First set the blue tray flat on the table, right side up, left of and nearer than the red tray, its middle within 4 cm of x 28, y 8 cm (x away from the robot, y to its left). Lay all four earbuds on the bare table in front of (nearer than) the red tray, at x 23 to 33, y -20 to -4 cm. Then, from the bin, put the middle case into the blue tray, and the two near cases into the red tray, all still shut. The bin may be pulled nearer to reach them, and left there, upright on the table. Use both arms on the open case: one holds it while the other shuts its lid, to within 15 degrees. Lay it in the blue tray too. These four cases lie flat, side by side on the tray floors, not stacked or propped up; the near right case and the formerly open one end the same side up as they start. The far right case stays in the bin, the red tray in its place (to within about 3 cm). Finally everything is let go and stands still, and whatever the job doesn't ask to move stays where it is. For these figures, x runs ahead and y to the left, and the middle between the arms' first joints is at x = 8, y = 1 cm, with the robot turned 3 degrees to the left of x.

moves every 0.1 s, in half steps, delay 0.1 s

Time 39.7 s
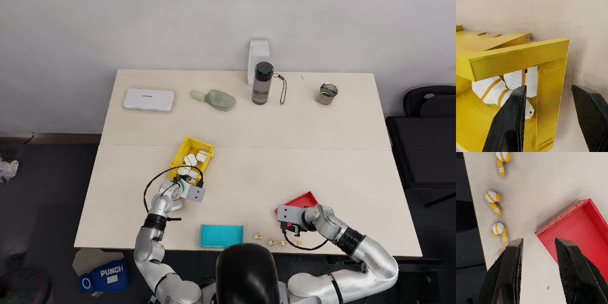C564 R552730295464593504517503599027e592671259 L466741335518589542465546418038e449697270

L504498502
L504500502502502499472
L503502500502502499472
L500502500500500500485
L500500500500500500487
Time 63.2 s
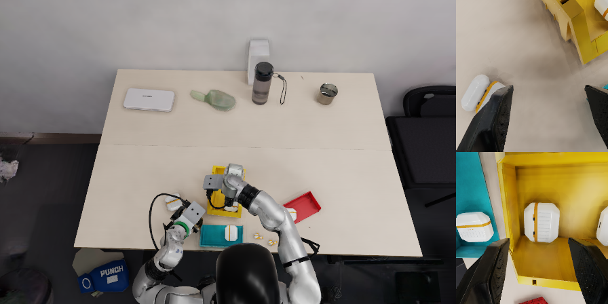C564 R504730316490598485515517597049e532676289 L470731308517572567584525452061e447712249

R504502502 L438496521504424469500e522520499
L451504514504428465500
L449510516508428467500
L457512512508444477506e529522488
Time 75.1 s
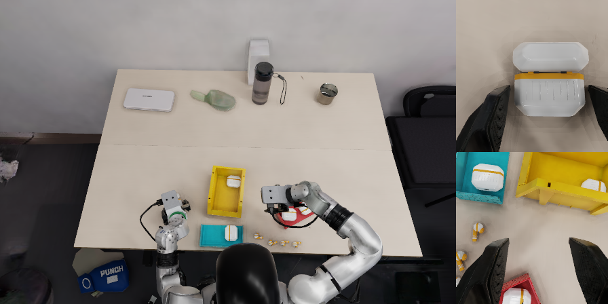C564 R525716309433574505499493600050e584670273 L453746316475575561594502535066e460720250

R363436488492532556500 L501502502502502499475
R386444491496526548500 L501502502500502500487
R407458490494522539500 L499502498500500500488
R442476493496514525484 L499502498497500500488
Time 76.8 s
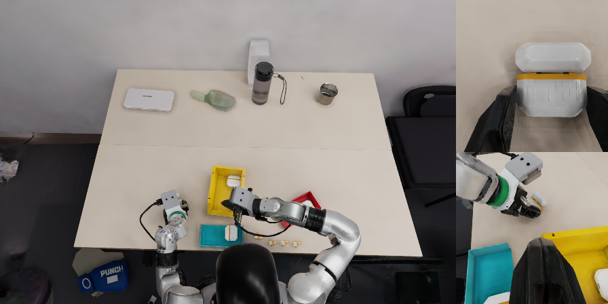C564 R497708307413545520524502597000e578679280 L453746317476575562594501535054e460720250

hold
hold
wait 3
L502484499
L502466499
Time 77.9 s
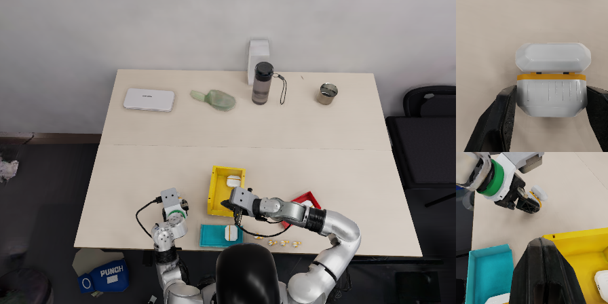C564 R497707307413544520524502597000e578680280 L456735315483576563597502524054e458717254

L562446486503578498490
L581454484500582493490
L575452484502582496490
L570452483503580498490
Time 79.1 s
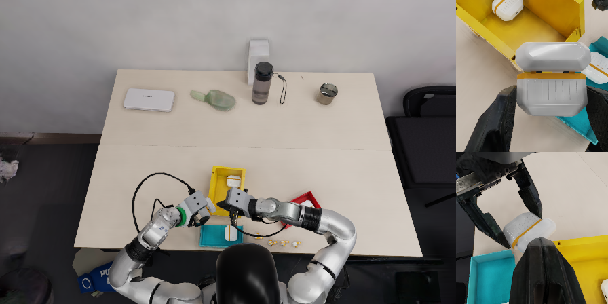C564 R492709307412543519522503597000e575681282 L485721305557576531551497414054e437690256

R478512514 L498486517508500501490
R493506510 L496484515508498501490
R502502506 L496486515507498500490
L496486515507498500490
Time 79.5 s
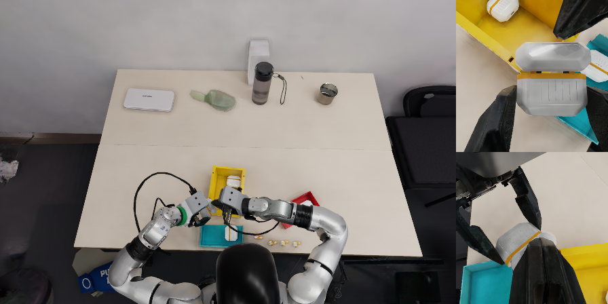C564 R489710308412544520523503597000e572683284 L485721305557577531550497414054e437689257

L496486515507498500490
L497490510507498500490
L499494506
hold
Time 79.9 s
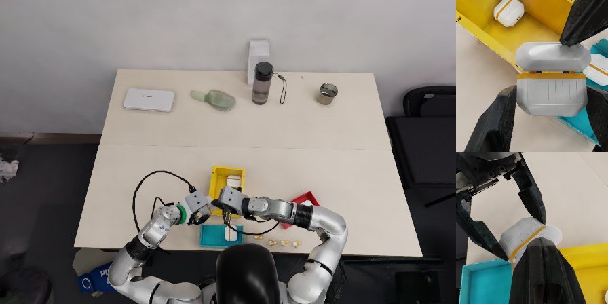C564 R489710308412544520523502597000e572683285 L485720307557575534551500414054e437689257

hold
hold
R495506506
R492514513
R501522514
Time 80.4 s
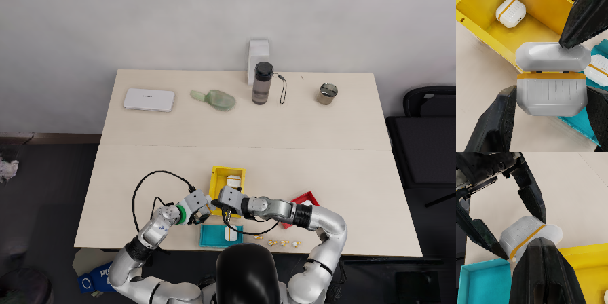C564 R488711310413544521524501597000e571683285 L485720307556575534552500414054e437689257

R511528512
R512534506
R507536502
R492526496
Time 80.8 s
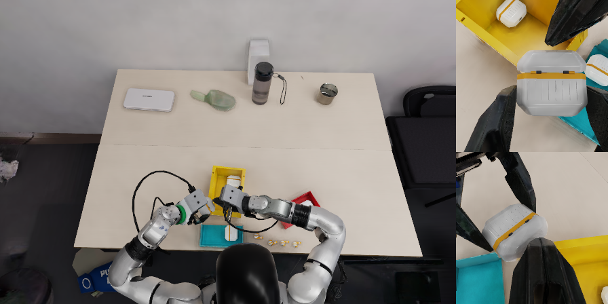C564 R490716312413544521525501597000e571686284 L485720307556575534552500414054e437689257

R482518486
R484508489
R492504489
R494502489
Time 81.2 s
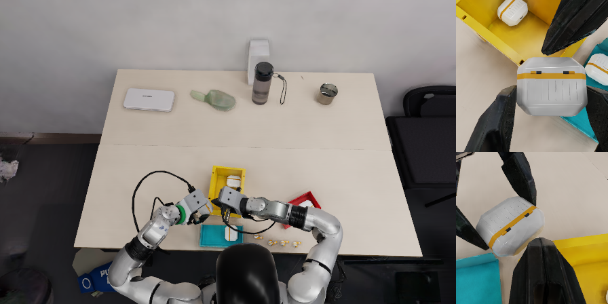C564 R488718312413544523526500597000e570687285 L484720307556576535552501415054e437689257

R494502489
R494502489
R493502488
R494502489
R496502491
R497500492
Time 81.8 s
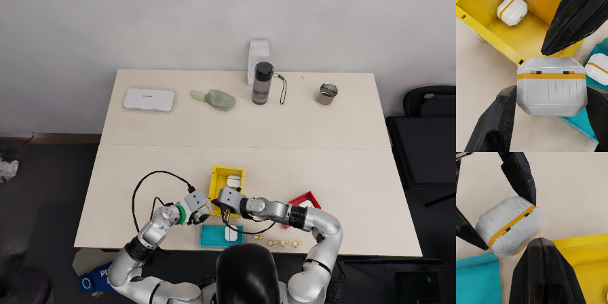C564 R488719311413545523526500597000e570687284 L484720307556576534552500415054e437689257

R497500492
R497500492
R498500494
R498500494
R498500494
R515500496
R534500499
R574498499498496487514
R610498507498498474509 L496502498
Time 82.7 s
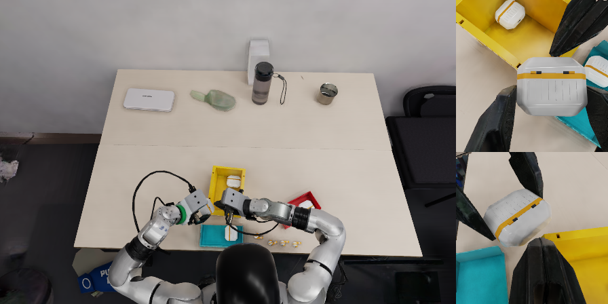C564 R494719309413546518521503598004e574685282 L485719308557574535551501414054e437689256

R636498511497498460514 L500504480494510502490
R637498502494494455508 L508506464493522500490
R640500503492494449515 L519522438490550500490
R645506503490496447511 L525536424489570498490
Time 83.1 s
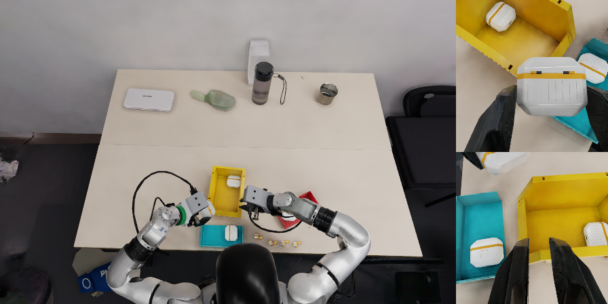C564 R514718309424564513517501598019e583676276 L487719304561575528543499410054e436688256

R646506505493498448515 L520566430487580500490
R650506510493500448510 L512592443486582498490
R620502513497502460509 L502590463488566501490
R591502514500504470505 L495574474491548504490
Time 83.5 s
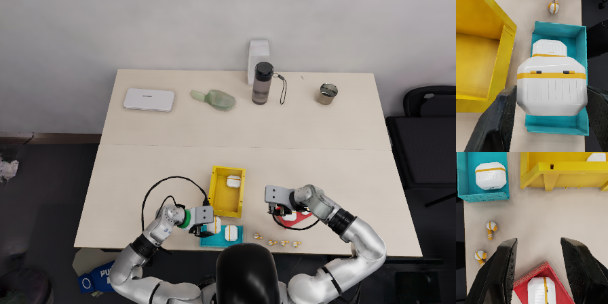C564 R539719307448585502510504599038e587668269 L492731293568572488492492401054e438692257

R554500515502506483500 L491544484494526505490
R530496517504506492500 L491522492496510505490
R518496517505508496500 L494508495
R515496516506508498500 L496504495
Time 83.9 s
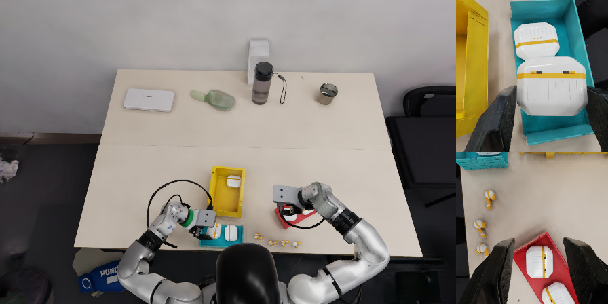C564 R545719307453588500509505599041e587667268 L492736291565573480482490402054e440695259

R512494516506508498500 L496504495
R512494516506508498500 L496504495
R512496513503508498500 L498502497
R509498508
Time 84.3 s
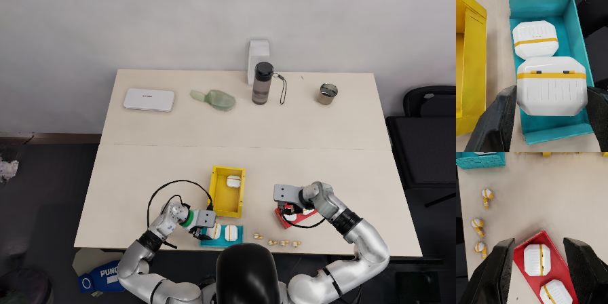C564 R546719308454589502512503599041e587667268 L492736291565574480482489402054e440695259

R505498506
R501500502
hold
hold
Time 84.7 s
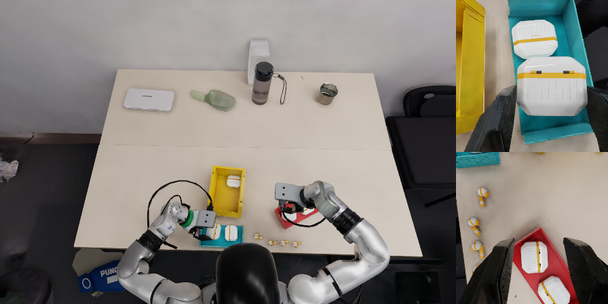C564 R546718309454589504513503599041e587667268 L491736291564574480482489402054e440695259

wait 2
L503518498
L505536494
L505546496
L502546499
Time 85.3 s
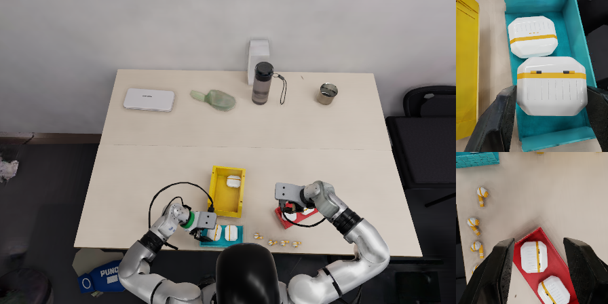C564 R546719309455589504513503599041e587667268 L492741290564574479481489402054e441697259

L500530500
L500516500
L500506500
hold
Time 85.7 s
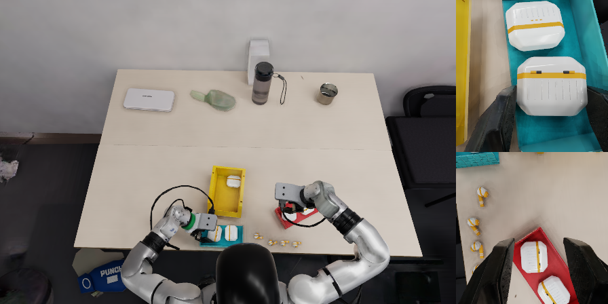C564 R546719309455589504513503599041e587667268 L492744290564574479481489402054e441698259

L502502499500498497514
L502500499499498498506
hold
hold
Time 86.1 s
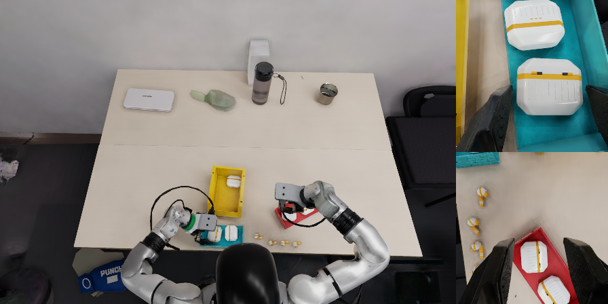C564 R546719309455589504513503599041e587667268 L492745290564574479482489402060e441698259

hold
hold
L501482502
L501466502
L490440500
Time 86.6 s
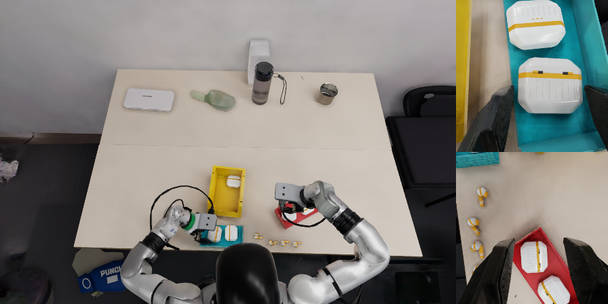C564 R546719309455589504513503599041e587667268 L492742290564574480482489402060e440696258

L479424498
L450420497500500497511
L428424497499502496511
L435442496499502496509
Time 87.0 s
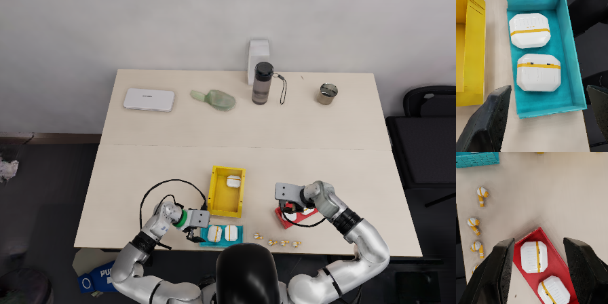C564 R546719309455589504513503599041e587667268 L483729290563575480482489402069e437690257

L453460500
L477480500
L488490501e498484497
L496496501e499486498
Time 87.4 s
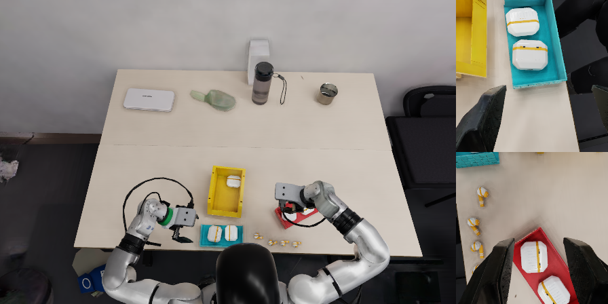C564 R546719309455589504513503599041e587667268 L478724290564574479481489402073e435685254

hold
L499504498
hold
hold
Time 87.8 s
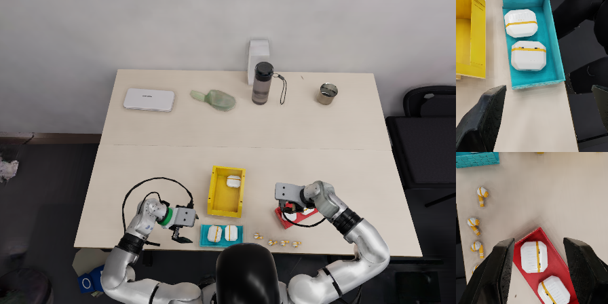C564 R546719309455589504513503599041e587667268 L478724290564573479481489402073e435684254

hold
hold
hold
hold
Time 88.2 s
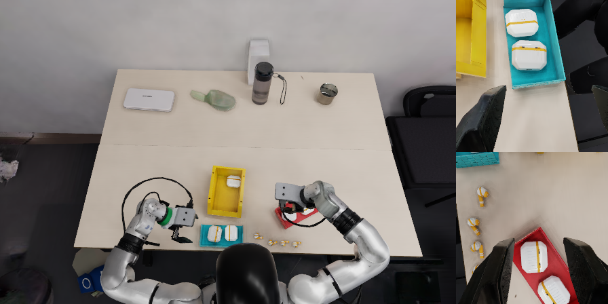C564 R546719309455589504513503599041e587667268 L477724290565573479481489402073e435684254

hold
hold
hold
hold
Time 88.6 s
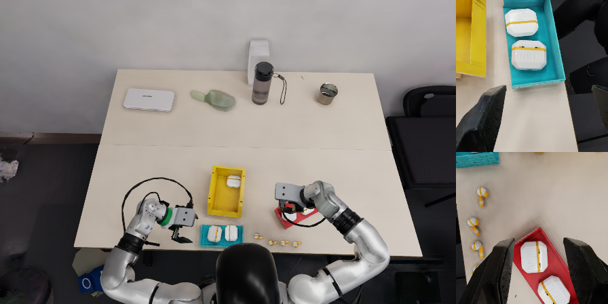C564 R546719309455589504513503599041e587667268 L477724290565573479481489402073e435684254

hold
hold
hold
hold
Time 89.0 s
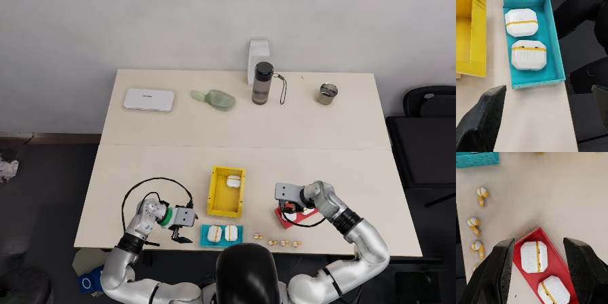C564 R546719309455589504513503599041e587667268 L477724290565573479481489402073e435684254

hold
hold
hold
hold
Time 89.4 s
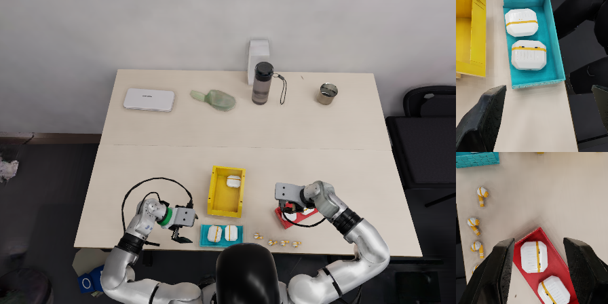C564 R546719309455589504513503599041e587667268 L477724290565573479481489402073e435684254

done
